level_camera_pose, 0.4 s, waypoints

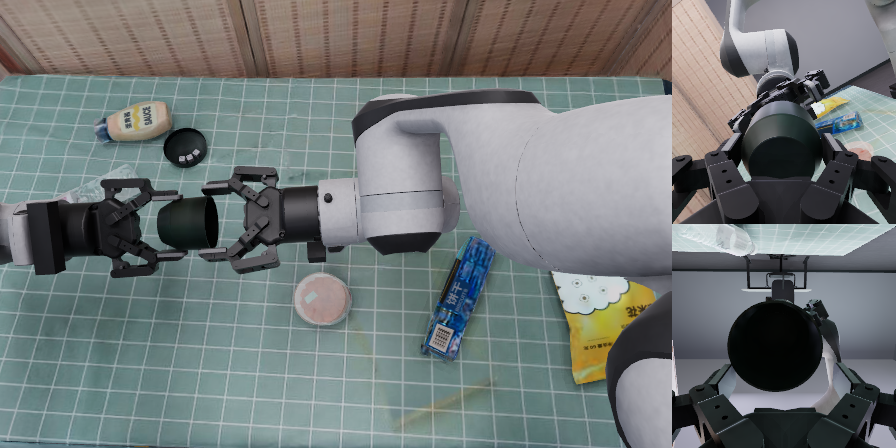R -191 618 255, -100 2 -6, 6 1 -100, 85. L -239 638 257, 100 0 4, 3 50 -87, 68. Camera 850, -2 93 37, 100 3 0
R452655314400502494506501400085 L440660314600500504503550413068

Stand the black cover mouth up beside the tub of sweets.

R450660315400500495505500400085 L440660314600500504503550413028
